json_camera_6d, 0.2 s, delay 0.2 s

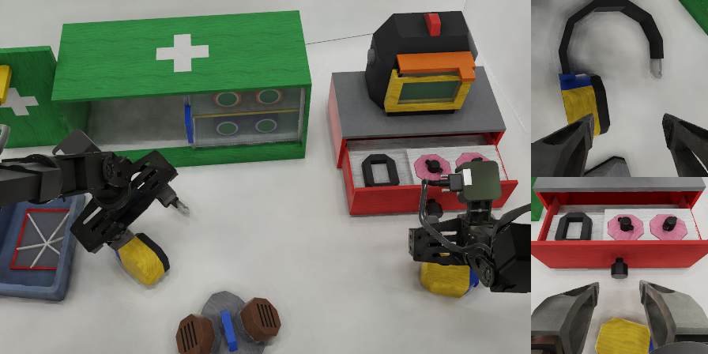R 265 66 859, -4 -20 98, 100 -4 3, 47. L -168 59 824, 12 30 95, 73 -67 12, 57. Camera 826, 0 -55 -83
{"right": {"position": [0.265, 0.066, 0.859], "rotation": [-0.035, -0.978, -0.204, 0.999, -0.043, 0.034], "gripper": 0.047}, "left": {"position": [-0.168, 0.059, 0.824], "rotation": [-0.673, -0.677, 0.300, 0.731, -0.671, 0.123], "gripper": 0.057}}

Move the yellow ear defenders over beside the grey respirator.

{"right": {"position": [0.264, 0.067, 0.859], "rotation": [-0.038, -0.978, -0.204, 0.998, -0.046, 0.036], "gripper": 0.048}, "left": {"position": [-0.183, 0.091, 0.835], "rotation": [-0.723, -0.513, 0.462, 0.691, -0.540, 0.481], "gripper": 0.064}}
